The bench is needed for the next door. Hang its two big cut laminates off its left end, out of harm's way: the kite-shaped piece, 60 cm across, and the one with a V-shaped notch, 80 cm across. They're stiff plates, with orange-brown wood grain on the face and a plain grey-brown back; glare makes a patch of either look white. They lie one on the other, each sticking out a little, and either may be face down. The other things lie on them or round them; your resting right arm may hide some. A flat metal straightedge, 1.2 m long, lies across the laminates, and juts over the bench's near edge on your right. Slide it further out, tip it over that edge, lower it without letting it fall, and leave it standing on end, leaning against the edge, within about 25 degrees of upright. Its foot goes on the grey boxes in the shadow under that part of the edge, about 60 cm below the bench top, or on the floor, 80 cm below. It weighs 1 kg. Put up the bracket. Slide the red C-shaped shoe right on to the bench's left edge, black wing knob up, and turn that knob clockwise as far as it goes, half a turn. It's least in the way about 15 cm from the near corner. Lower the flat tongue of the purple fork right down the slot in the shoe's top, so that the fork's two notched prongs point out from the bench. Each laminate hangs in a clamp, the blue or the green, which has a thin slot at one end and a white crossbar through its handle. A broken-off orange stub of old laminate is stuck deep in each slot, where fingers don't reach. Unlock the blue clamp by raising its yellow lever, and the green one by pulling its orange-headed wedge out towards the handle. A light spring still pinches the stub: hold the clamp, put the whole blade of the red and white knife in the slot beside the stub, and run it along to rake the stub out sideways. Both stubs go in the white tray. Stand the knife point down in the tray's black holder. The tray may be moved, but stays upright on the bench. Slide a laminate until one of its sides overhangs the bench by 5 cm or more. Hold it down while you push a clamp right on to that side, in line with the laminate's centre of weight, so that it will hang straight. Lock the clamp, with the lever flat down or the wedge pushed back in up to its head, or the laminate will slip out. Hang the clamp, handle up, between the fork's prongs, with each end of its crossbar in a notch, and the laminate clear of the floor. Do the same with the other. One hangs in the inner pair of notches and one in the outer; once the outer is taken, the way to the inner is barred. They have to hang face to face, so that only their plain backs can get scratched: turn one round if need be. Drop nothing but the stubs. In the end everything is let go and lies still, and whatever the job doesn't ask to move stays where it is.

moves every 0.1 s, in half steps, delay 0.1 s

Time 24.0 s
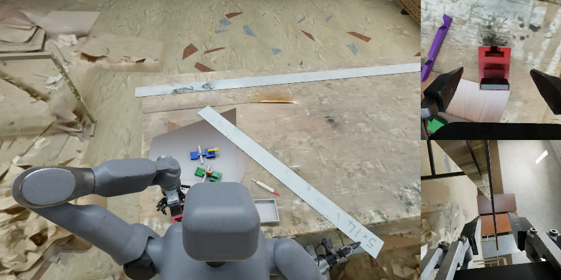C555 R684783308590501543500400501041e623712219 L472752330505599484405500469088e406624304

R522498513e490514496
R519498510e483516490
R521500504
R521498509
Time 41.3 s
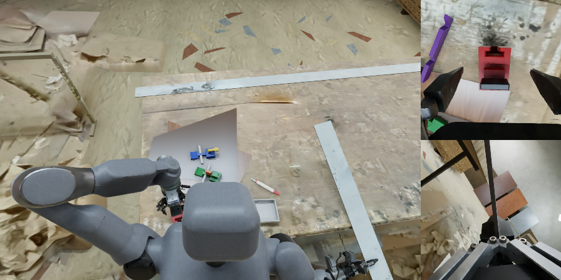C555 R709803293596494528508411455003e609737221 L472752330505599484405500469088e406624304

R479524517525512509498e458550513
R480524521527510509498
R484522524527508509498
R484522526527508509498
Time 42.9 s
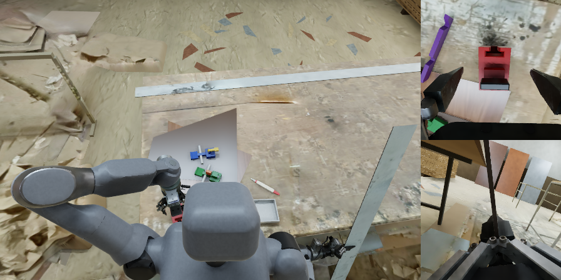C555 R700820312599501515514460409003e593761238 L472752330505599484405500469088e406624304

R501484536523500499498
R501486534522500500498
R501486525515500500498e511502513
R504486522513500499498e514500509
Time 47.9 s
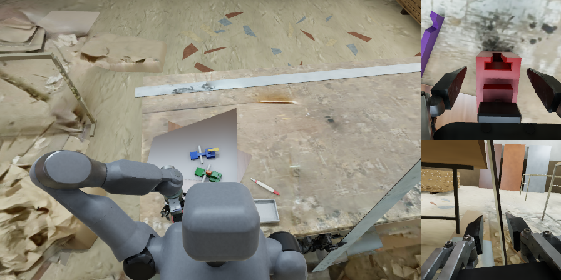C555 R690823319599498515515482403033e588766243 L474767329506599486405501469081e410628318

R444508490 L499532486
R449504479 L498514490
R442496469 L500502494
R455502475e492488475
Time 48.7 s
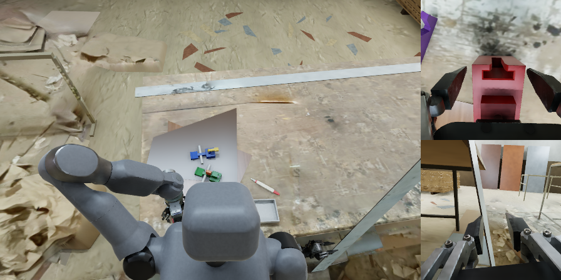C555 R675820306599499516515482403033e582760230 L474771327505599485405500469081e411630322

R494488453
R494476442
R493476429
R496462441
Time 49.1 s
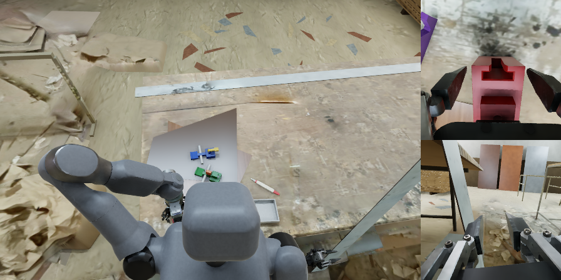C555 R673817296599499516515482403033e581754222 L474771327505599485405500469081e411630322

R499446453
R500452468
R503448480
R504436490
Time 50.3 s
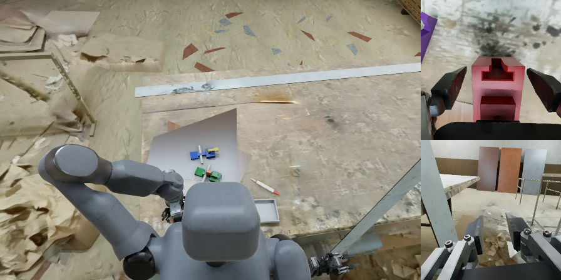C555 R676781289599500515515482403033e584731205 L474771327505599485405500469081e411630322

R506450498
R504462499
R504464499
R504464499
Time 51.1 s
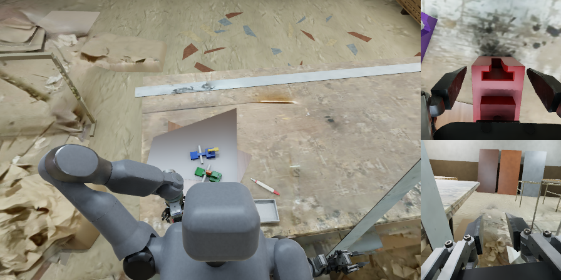C555 R677767290599499515515482403033e586722201 L474771327505599485405500469081e411630322

R501484497
R501484497
R501486497
R502492499
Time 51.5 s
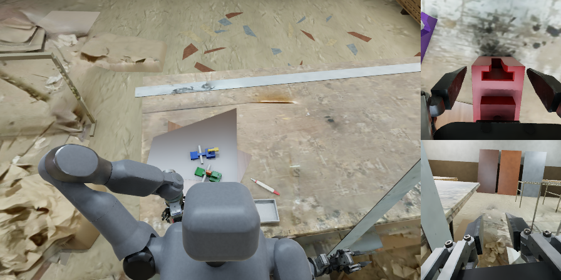C555 R677764289599499516515482403033e586721200 L474771327505599485405500469081e411630322

hold
hold
hold
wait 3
L500500500500500500460
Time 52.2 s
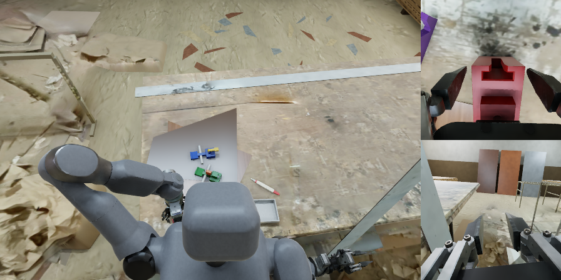C555 R677764290599499515515482403033e586720200 L474771327505599485405500469081e411630322

L500500500500500500460
L500500500500500500460
L500500500500500500460
L500500500500500500460
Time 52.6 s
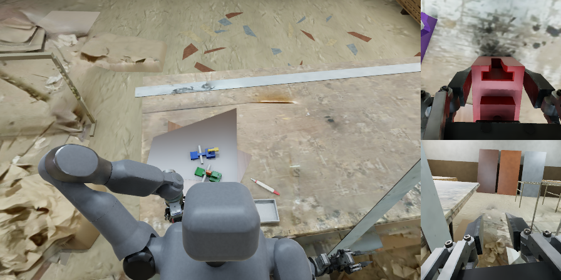C555 R677764289599499515515482403033e586720200 L473771327505599485405500469060e411630321

L500500500500500500460
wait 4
L496464500500502500490
L490426502500506500490
L473444508504520499490
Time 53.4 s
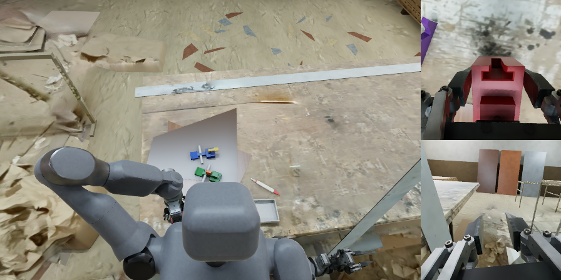C555 R677764289599499515515482403033e586720200 L472764325504598483404499471060e408629316

L455480511504530499490
L444498501500534500490
L442502500499536498490
L442502500499534498490
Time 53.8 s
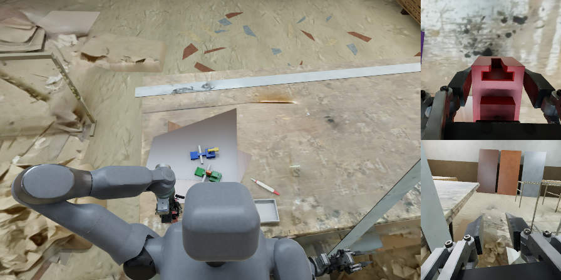C555 R677764289599499515515482403033e586720200 L461762327501599484400500497060e398632305

L444504499500534500490
L444502499500536500490
L443502497500536500490e469524459
L442504501500534500490e675334469
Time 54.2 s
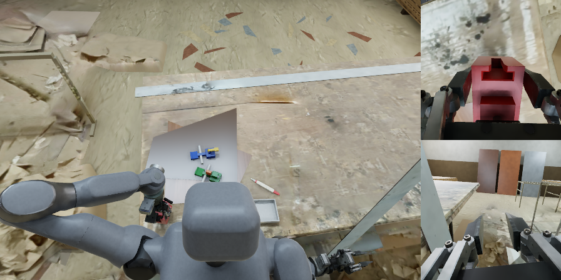C555 R677764289599499515515482403033e586720200 L450763327496599485403500524060e395634297

L438502497497536499490e720314484
L415498493497542503490e671366475
L403494489495546504490e604424465
L404494486493546505490e540468460
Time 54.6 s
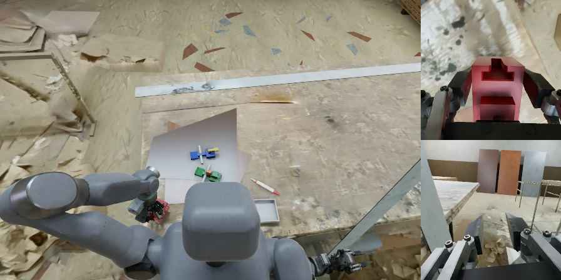C555 R677764289599499515515482403033e586720200 L440764327493599487412500548060e411618292

L415498493496540501490e498496462
L430500498500534500490
L438502501500532500490
L442502501500534500490e527484492
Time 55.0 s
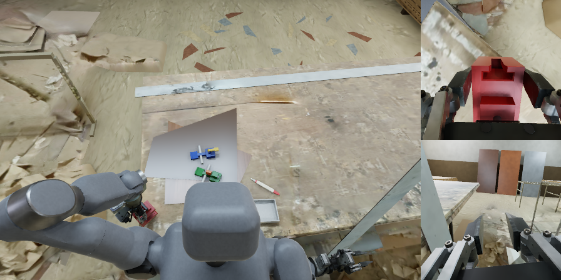C555 R677764289599499515515482403033e586720200 L425764326488599488431501572060e414615286

L439502505500534500490e552472505
L433500499499534503490
L435502498500534500490
L435502500500534500490
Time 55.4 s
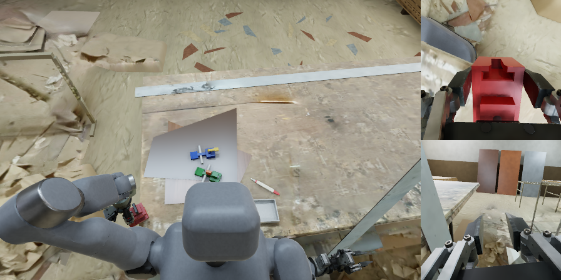C555 R677764289599499515515482403033e586720200 L413764326486599492454501589060e418613285

L434502501501532502490e507496497
L436502502501532502490
L435502500501532502490
L456530503501522502490
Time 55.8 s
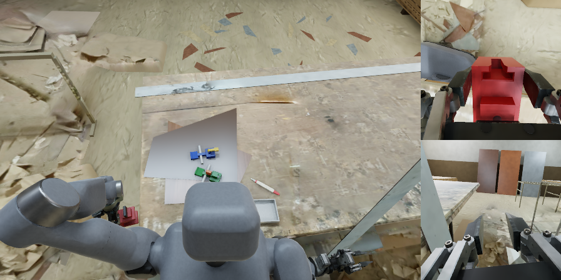C555 R677764289599499515515482403033e586720200 L401765326484599496479501598060e417613286

L475554503500512500490
L490548497499506498490
L493538499
L496536501
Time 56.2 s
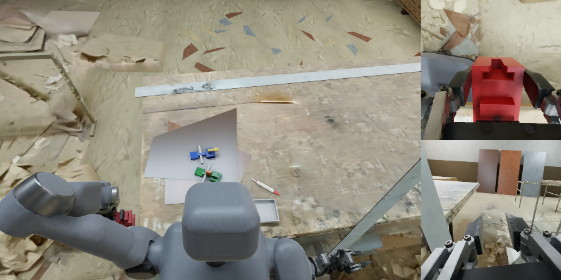C555 R677764289599499515515482403033e586720200 L398774326484599498484500599060e411617291

L501534502
L500528504
L500522504
L499518503
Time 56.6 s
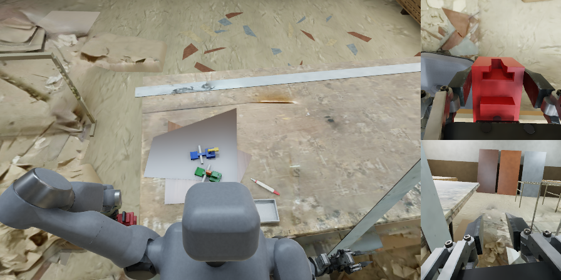C555 R677764289599499515515482403033e586720200 L399780326484599497483500599060e407621295

L497514503
L497514503
L498514505e493510520
L498516505e493512520
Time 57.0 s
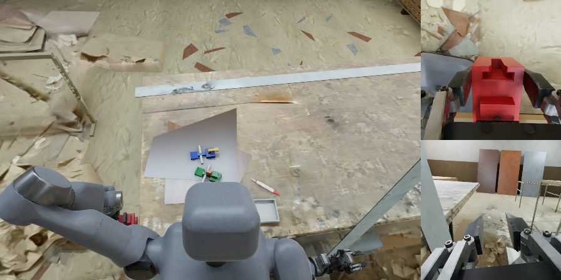C555 R677764289599499515515482403033e586720200 L399783326485599497484500599060e405623297

L495510504
L495504504
L496500506
L498500505
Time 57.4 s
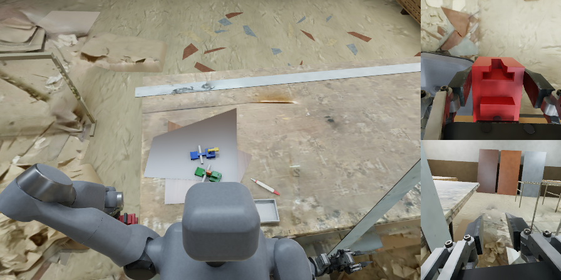C555 R677764289599499515515482403033e586720200 L399785326484599497484500599060e404624299

L497500503
L497500503
L497500503
L497500503
L497500503
L497500503
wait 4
L512498502
L523498504
L529500502
L525500499
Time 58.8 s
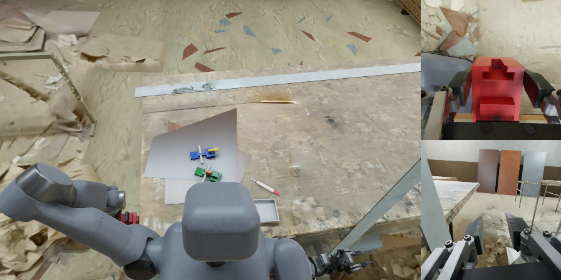C555 R677764289599499515515482403033e586720200 L402784328484599498483500599060e404625299

L521500498
L519502499
L517502500
L519500499
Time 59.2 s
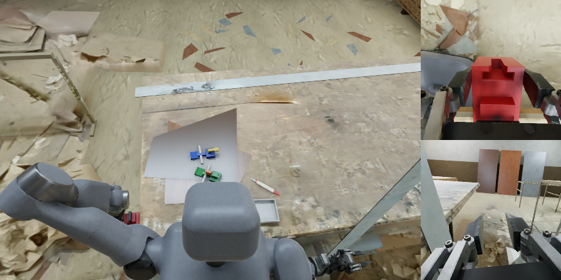C555 R677764289599499515515482403033e586720200 L404784328484599498483500599060e404625300

L519500499
L514500499
L510502498
L507502497
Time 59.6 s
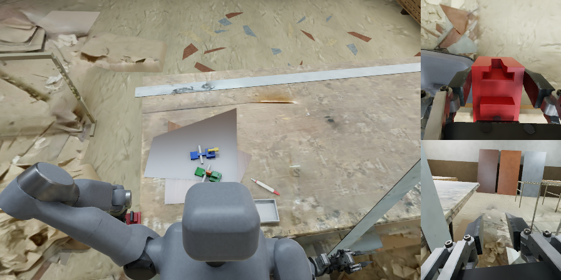C555 R677764289599499515515482403033e586720200 L406784328483599498484500599060e404625301

L506500498
L505500496
L505500496
L503500497
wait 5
L511500500
L520500503
L527500504
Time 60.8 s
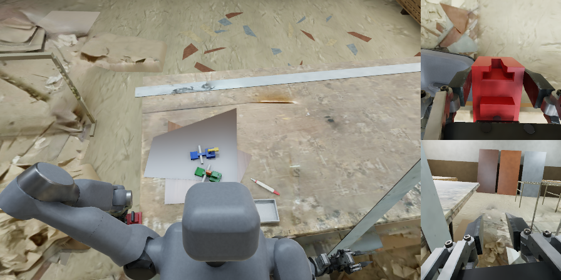C555 R677764289599499515515482403033e586720200 L408784328484599497483500599060e403626301

L527500504
L527502504
L527502504
L527502504e509500522
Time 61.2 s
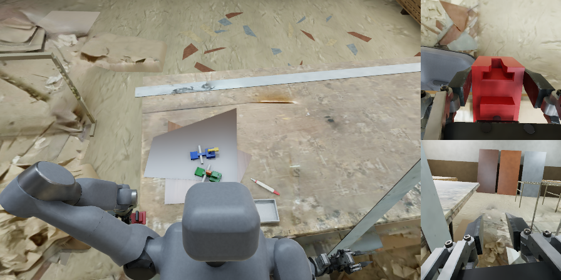C555 R677764289599499515515482403033e586720200 L413784329484599497483500599060e403626303

L527500504e515498526
L515500500
L513500501
L514500503
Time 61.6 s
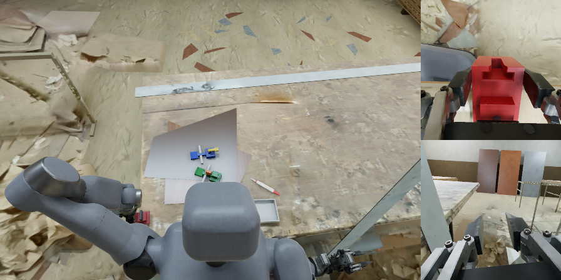C555 R677764289599499515515482403033e586720200 L416784329484599497483500599060e405626306

L518500502e515498522
L518502502e520494524
L518502502
L525502503
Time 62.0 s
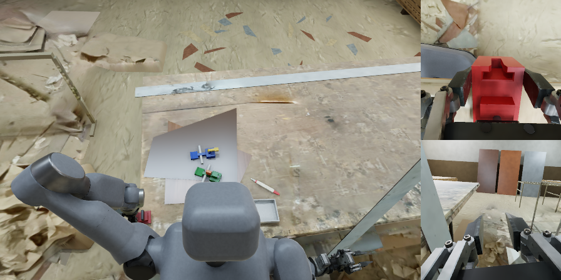C555 R677764289599499515515482403033e586720200 L419784330484599497483500599060e407625308

L515500500
L513500501e514496514
L511500500e514496514
L511502500
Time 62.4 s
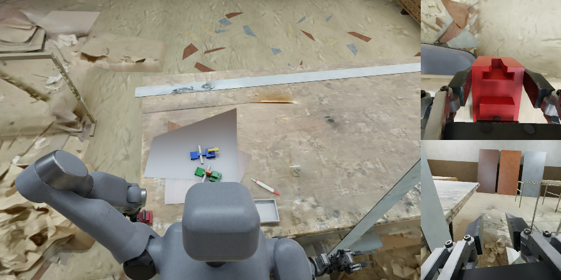C555 R677764289599499515515482403033e586720200 L419784330483598497483500599060e409625310

L513502499
L513502499
L511500500
L511500500
L513502499
L513502499
L511500500
L511500500
L513502499
L513502499
L511500500499502498517
L511500500499502498517
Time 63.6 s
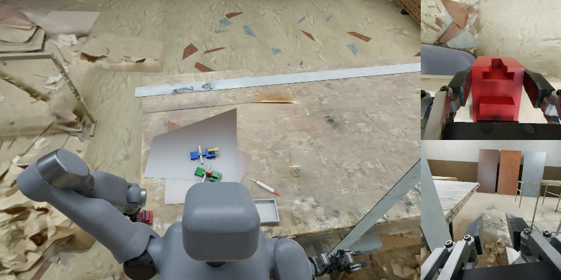C555 R677764289599499515515482403033e586720200 L420784330483598497484500599061e409625311

L511502500499502498515
L504502499500500500506
hold
hold
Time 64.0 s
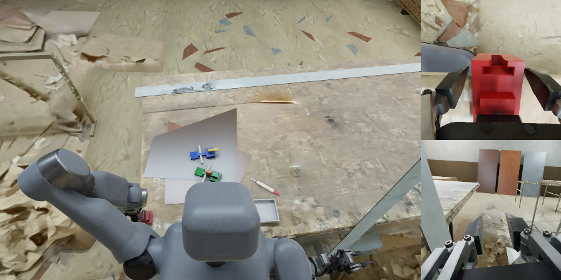C555 R677764289599499515515482403033e586720200 L421784330483599498484500599075e410623309

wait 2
L502466499
L502432499
L516422507501500493500
L532430509504500483500
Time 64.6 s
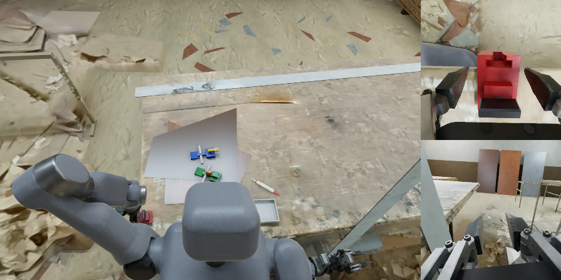C555 R677764289599499515515482403033e586720200 L423774330486599496485501599075e414618299

L542432513505498481500
L546434514504498479500
L526460511506464487461
L500486511504428499461
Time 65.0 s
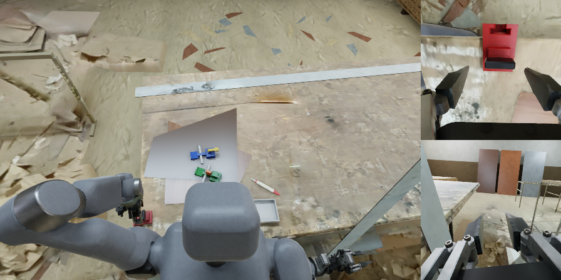C555 R677764289599499515515482403033e586720200 L432763331500600499473501596067e418613284

L494498502501418502470e507496501
L499500503501418502488e519490510
L496500500499418503500
L497500497498420501500
